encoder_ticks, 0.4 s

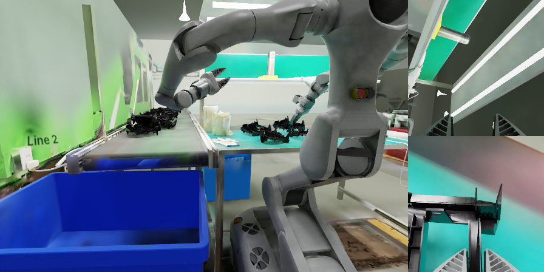R joints -16 -39 -71 -59 57 -46 7, 799 -281 52, 62 10 -77, 39 -90 20, 15. L joints 135 73 -28 -83 -146 71 -56, 409 326 356, 60 -70 39, -2 48 88, 41. Camera -617 553 242, 98 -11 -19, -12 -99 0
1863,1604,1239,1380,2692,1522,2124,15,3590,2879,1728,1103,391,2855,1409,41

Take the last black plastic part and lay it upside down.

1853,1616,1238,1401,2689,1537,2121,0,3590,2879,1728,1103,391,2855,1409,41
